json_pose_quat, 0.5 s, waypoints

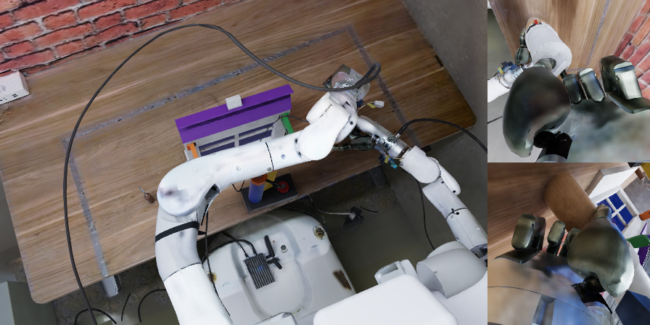R 442 -273 82, 28 94 -17, -96 29 0, 68, tips 37 -123 244, 36 -209 245, 32 -140 150, 53 -143 142, 67 -149 120. L 451 -271 290, 1 -1 -100, 76 -65 2, 9, tips -3 155 233, -4 176 232, 4 149 142, 22 153 132, 41 163 118. Camera 101 162 1357, 28 -12 -95, -39 -92 0
{"right": {"position": [0.442, -0.273, 0.082], "rotation": [0.517, -0.458, 0.612, 0.384], "gripper": 0.068, "thumb": [0.037, -0.123, 0.244], "index": [0.036, -0.209, 0.245], "middle": [0.032, -0.140, 0.150], "ring": [0.053, -0.143, 0.142], "little": [0.067, -0.149, 0.120]}, "left": {"position": [0.451, -0.271, 0.290], "rotation": [0.008, 0.910, 0.415, 0.003], "gripper": 0.009, "thumb": [-0.003, 0.155, 0.233], "index": [-0.004, 0.176, 0.232], "middle": [0.004, 0.149, 0.142], "ring": [0.022, 0.153, 0.132], "little": [0.041, 0.163, 0.118]}}

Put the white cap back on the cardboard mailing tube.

{"right": {"position": [0.442, -0.274, 0.082], "rotation": [0.517, -0.459, 0.612, 0.383], "gripper": 0.024}, "left": {"position": [0.449, -0.270, 0.271], "rotation": [0.004, 0.910, 0.415, 0.001], "gripper": 0.000, "index": [-0.004, 0.175, 0.232]}}
